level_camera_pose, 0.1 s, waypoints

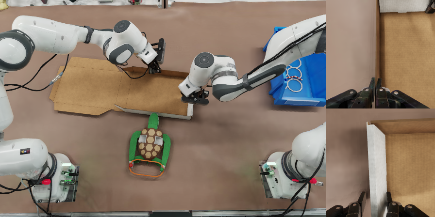R 149 1017 442, 0 100 -1, -99 0 14, 36. L -26 990 592, 37 93 -5, -12 0 -99, 3. Camera 1036, 0 93 36, 100 0 0
R537754361500600499401500514036 L494748398537593495488500401003

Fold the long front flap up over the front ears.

R537754361500600500401500514000 L493748398538592495487500401000
